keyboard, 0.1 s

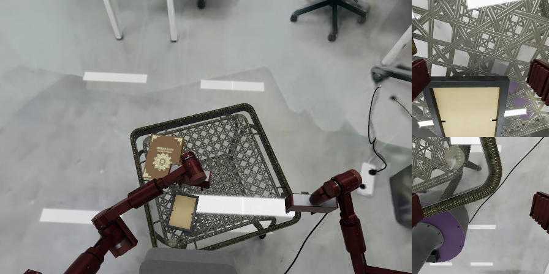R 388 1141 282, -2 100 2, 100 2 -4, 92. L -43 1197 400, 1 100 -1, 98 -1 -20, 86. Camera 1248, 1 88 47, 100 -2 0

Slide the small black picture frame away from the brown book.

L> a1 f6 s2 x6
